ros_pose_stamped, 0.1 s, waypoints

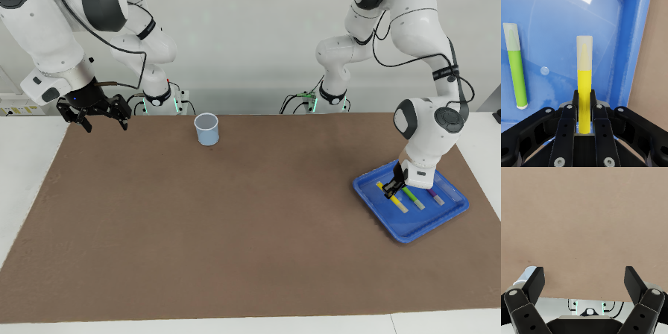R 535 -370 331, -7 2 -100, 4 -100 -2, 88. L 593 462 63, 1 1 -100, 47 -88 0, 16. Camera 1051 -32 875, -58 3 -81, 4 100 2
right_pose: {position: {x: 0.5354, y: -0.3702, z: 0.3307}, orientation: {x: -0.999, y: -0.018, z: 0.037, w: 0.011}}
right_gripper: {position: 0.0876}
left_pose: {position: {x: 0.5930, y: 0.4620, z: 0.0626}, orientation: {x: -0.971, y: -0.240, z: -0.006, w: 0.001}}
left_gripper: {position: 0.0155}

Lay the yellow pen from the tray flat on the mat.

left_pose: {position: {x: 0.5886, y: 0.4608, z: 0.0727}, orientation: {x: -0.971, y: -0.240, z: 0.000, w: 0.000}}
left_gripper: {position: 0.0009}
